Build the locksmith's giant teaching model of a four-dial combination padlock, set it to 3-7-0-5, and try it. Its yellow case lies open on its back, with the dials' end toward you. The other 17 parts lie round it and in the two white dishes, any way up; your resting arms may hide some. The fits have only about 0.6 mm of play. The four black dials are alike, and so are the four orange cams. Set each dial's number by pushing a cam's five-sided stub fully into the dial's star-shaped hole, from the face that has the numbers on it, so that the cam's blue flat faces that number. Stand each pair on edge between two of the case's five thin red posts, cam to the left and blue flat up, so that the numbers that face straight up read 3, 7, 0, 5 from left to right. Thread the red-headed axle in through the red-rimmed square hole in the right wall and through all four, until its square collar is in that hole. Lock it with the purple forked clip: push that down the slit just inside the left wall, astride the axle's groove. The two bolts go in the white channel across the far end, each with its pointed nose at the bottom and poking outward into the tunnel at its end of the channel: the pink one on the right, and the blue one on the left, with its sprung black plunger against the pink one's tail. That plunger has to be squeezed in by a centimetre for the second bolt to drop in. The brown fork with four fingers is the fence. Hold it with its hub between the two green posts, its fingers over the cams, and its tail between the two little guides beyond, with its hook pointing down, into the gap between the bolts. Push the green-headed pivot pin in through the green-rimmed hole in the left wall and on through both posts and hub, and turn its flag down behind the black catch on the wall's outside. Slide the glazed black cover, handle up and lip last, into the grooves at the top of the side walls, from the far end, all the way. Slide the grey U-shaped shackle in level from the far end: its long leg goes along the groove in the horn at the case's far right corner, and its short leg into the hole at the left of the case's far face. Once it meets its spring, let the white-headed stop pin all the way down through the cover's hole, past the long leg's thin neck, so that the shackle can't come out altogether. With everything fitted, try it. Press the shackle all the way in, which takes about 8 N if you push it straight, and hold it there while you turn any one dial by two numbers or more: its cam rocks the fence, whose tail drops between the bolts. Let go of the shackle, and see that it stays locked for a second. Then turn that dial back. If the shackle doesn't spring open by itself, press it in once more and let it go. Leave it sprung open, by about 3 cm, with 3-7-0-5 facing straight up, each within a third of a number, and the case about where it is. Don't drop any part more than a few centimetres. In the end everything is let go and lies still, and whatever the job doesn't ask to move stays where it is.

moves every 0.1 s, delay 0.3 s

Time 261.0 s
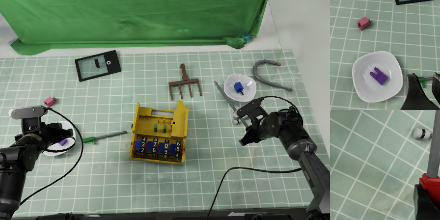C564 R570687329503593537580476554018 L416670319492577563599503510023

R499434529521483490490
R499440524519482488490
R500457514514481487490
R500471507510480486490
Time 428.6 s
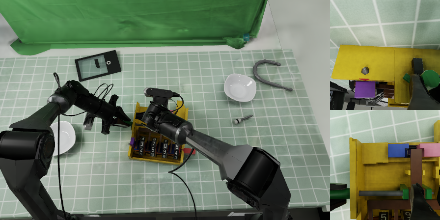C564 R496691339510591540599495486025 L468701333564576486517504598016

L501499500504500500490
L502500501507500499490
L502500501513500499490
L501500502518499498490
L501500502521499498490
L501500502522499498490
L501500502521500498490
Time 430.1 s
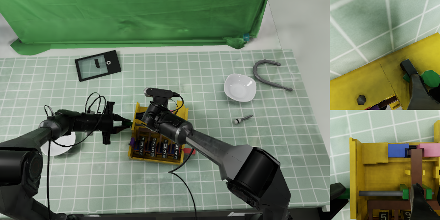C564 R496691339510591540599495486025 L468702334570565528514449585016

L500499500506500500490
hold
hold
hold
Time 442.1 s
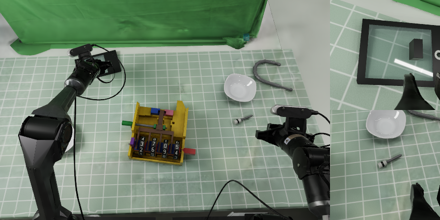C564 R580666322515574565599490489025 L428702396482576562595497531029

L504497515504503505500
L505497515504503505500
L506498512504502503500
L507498509503502501500
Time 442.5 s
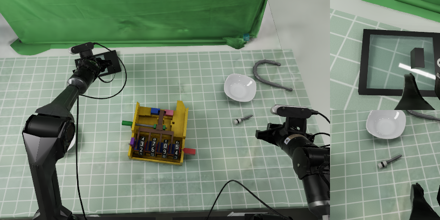C564 R580666322515574565599490489025 L427702399478574564595502530029

L508498507503502500500
L508497506503502499500
L508497506503502499500
L509498506502502499500
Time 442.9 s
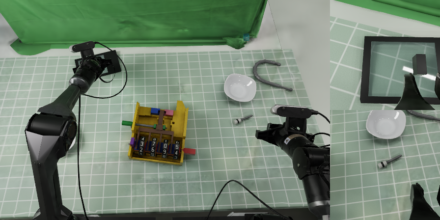C564 R580666322515574565599490489025 L426702400476572565595505530029

L508498506502502499500
L506498505
L504499503
L502499501
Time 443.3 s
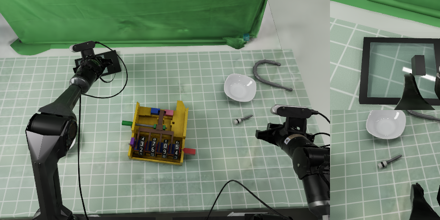C564 R580666322515574565599490489025 L427701401476572566595504530029

hold
hold
hold
L498505504
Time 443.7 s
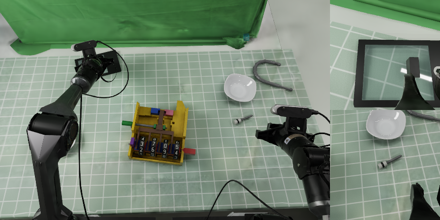C564 R580666322515574565599490489025 L428701402477571567596503529029

L496510508
L495515511
L494516511
L493514510
L493509506
L493507505
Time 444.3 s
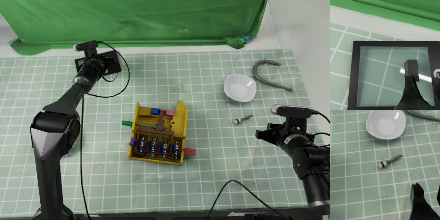C564 R580666322515574565599490489025 L429705405478571567596503528029

L493506505501499500500
L493506506
L493506506
L492506506
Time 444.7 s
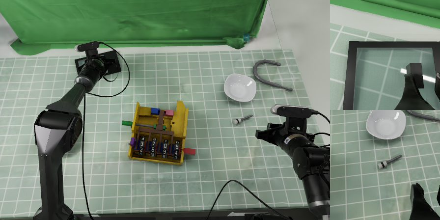C564 R580666322515574565599490489025 L428708407478571567596504528029

L492505506
L493503504
L494502502
L494501500
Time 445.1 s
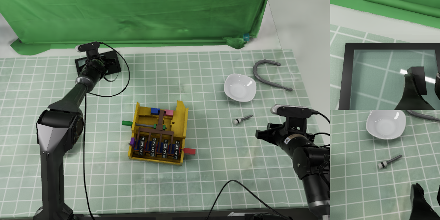C564 R580666322515574565599490489025 L428710409478571567596503528029

L494500500
L494500500
L494500500
L495501500500499499470
L497501499500499499470
L499501499500500500485
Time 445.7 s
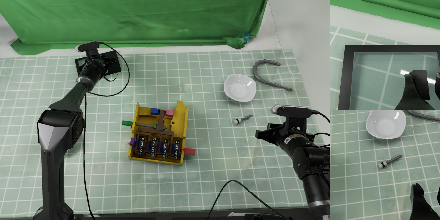C564 R580666322515574565599490489025 L427711410478570568596503528029

L500501499500500500487
L500501499499500500486
L500501499499500500486
hold
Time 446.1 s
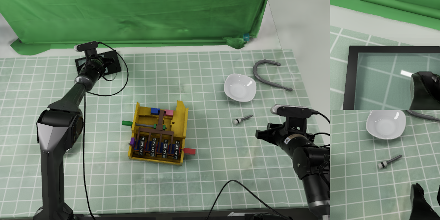C564 R580666322515574565599490489025 L426710410478570568596503528014

hold
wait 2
L502492498
L504484497
L515478491499502500490
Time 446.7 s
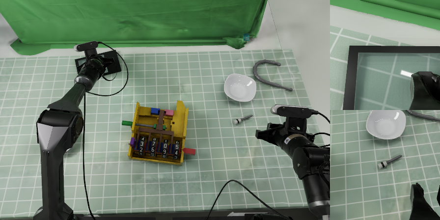C564 R580666322515574565599490489025 L426710410478570567596503528014

L525471485499504500490
L537472482501507500490
L544473482502509500490
L546477482502509500490
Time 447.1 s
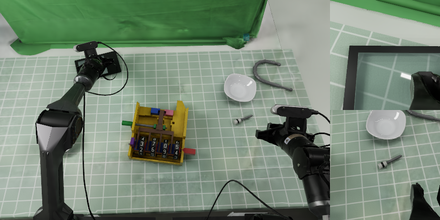C564 R580666322515574565599490489025 L428709406478573565596504528014

L532481490503506500490
L531481490503506500490
L533481487503506500490
L539481483503507500490
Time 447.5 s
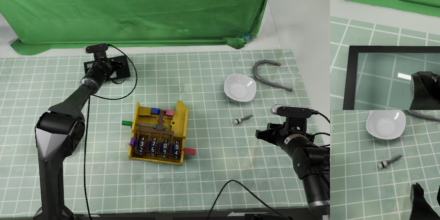C564 R580666322515574565599490489025 L441706400484575564598504520014

L531482488503506500490
L533482487503506500490
L534481485503507500490
L537481482502507500490
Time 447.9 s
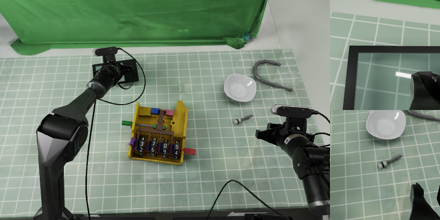C564 R580666322515574565599490489025 L450704395487575565599504514014

L530482487502506500490
L531483487502506499490
L533483484502506499490
L537484480501506499490
